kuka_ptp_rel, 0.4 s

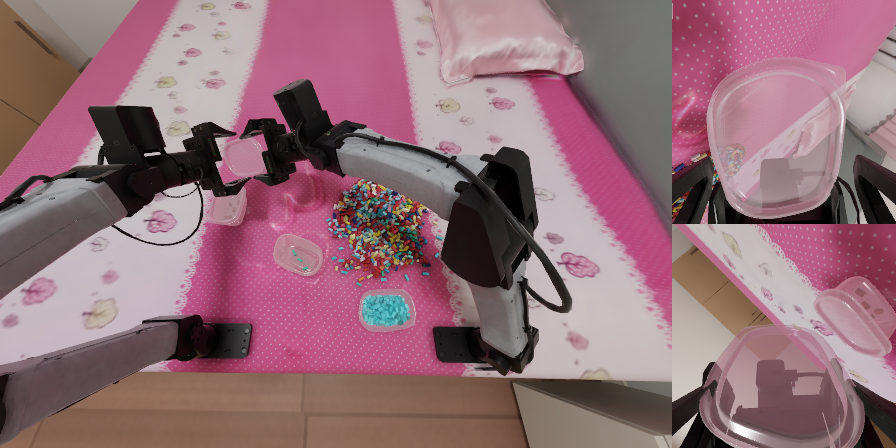R joints 46 133 112 -9 -30 114, 385 210 174, 17 89 -43, -69 -21 -69, 85. L joints 2 79 50 -11 29 -100, 387 247 169, 70 -44 -56, 69 18 71, 97. Camera 54 14 552, 40 1 -92, 1 -100 0

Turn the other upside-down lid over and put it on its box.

R: PTP_REL {A1 0.00, A2 -0.15, A3 0.04, A4 -0.02, A5 -0.09, A6 0.02}
R: GRIP(81.1)
L: PTP_REL {A1 0.19, A2 0.08, A3 0.07, A4 -0.09, A5 0.32, A6 0.28}
L: GRIP(87.5)
